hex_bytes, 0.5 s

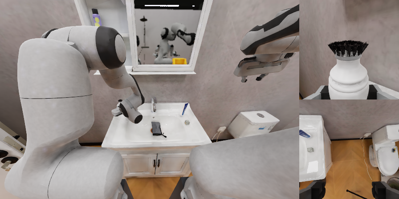R 569 183 480, 17 98 10, 99 -16 -6, 60. L -252 492 638, -64 17 75, 76 1 65, 41. Camera 612, 0 55 83, 100 0 0

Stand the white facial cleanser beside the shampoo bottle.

8008008008008008003C18038017FA80780180A8F0
